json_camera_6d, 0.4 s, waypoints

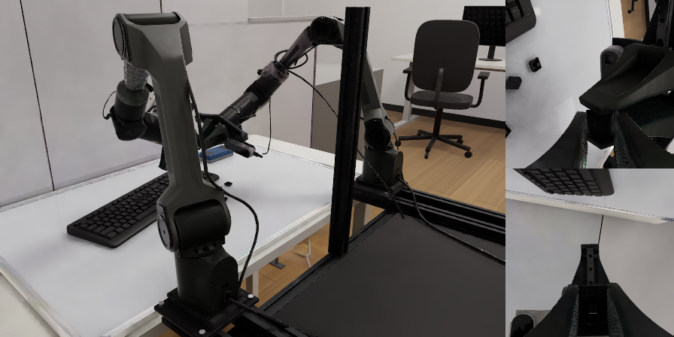R -124 -62 1041, -61 60 -51, 78 37 -50, 16. L -137 -64 1022, 50 14 85, 40 -91 -8, 15. Camera 480, 0 -93 -36
{"right": {"position": [-0.124, -0.062, 1.041], "rotation": [0.116, 0.705, 0.699, 0.780, 0.371, -0.503], "gripper": 0.016}, "left": {"position": [-0.137, -0.064, 1.022], "rotation": [-0.768, -0.385, 0.512, 0.401, -0.912, -0.084], "gripper": 0.015}}

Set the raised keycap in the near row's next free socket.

{"right": {"position": [-0.124, -0.062, 1.041], "rotation": [0.115, 0.705, 0.700, 0.781, 0.372, -0.503], "gripper": 0.031}, "left": {"position": [-0.137, -0.064, 1.022], "rotation": [-0.767, -0.387, 0.512, 0.403, -0.911, -0.085], "gripper": 0.009}}
